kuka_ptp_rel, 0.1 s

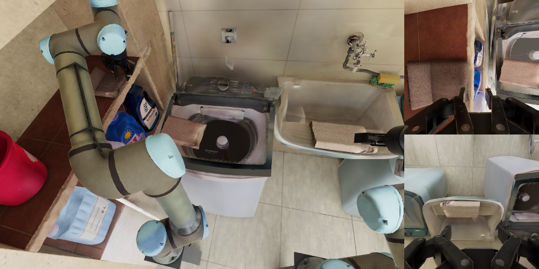R joints -71 -52 -113 -77 81 18, 370 -361 434, 50 2 -87, 0 100 1, 88. L joints -59 -100 -61 -102 103 213, 534 537 478, 0 25 -97, -1 -97 -25, 41. Camera -52 -3 1047, 51 22 -83, 21 -97 -13

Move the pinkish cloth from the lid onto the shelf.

L: PTP_REL {A1 -0.38, A2 -0.01, A3 -0.66, A4 0.50, A5 0.13, A6 -0.38}
L: GRIP(41.6)
